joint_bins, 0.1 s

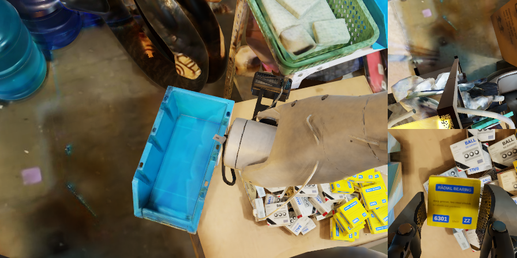R joints 39 -80 -61 -104 124 41 -29, 439 -196 159, 33 -29 -90, -51 -85 9, 50. L joints 117 15 -147 -106 -14 11 -72, 461 341 474, 54 -14 -83, -29 -96 -3, 121. Camera 186 27 1016, 34 -9 -94, -26 -96 0

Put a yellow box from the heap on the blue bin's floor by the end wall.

127 115 127 139 136 128 128 15 128 128 128 128 128 128 128 255
